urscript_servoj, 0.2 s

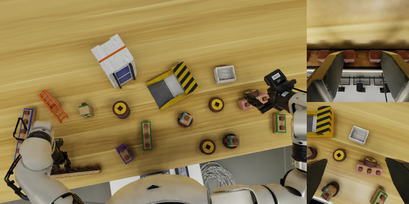R joints 9 -68 -26 -9 28 63 54, 249 -335 195, 54 20 -82, 34 -94 0, 80. L joints -55 47 -113 49 -97 69 -19, 129 298 18, -50 5 -87, -8 -100 -1, 45. Camera 126 -11 894, 19 -4 -98, -18 -98 0
servoj([0.1574, -1.1786, -0.4456, -0.1502, 0.4806, 1.0939, 0.9397]) # right
rq_move(0) # right
servoj([-0.9602, 0.8255, -1.9767, 0.8633, -1.6932, 1.1975, -0.3239]) # left
rq_move(111) # left

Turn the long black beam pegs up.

servoj([-0.9602, 0.8255, -1.9798, 0.8659, -1.6932, 1.1961, -0.3281]) # left
rq_move(255) # left
